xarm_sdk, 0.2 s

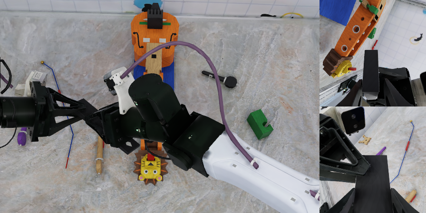R 304 122 217, 33 81 -48, 66 -57 -50, 37. L 314 159 220, 25 -87 -43, 41 -30 86, 23. Camera 1 8 841, 47 -2 -88, 1 -100 2
right.set_servo_cartesian([303.7, 121.8, 217.2, -134.2, -46.1, 12.6])
right.set_gripper_position(343)
left.set_servo_cartesian([313.5, 159.4, 220.0, 116.3, 16.2, 23.9])
left.set_gripper_position(208)

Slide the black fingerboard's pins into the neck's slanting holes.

right.set_servo_cartesian([316.8, 110.8, 214.9, -137.9, -46.9, 11.1])
right.set_gripper_position(0)
left.set_servo_cartesian([298.1, 190.8, 228.9, 118.2, 14.0, 22.7])
left.set_gripper_position(205)
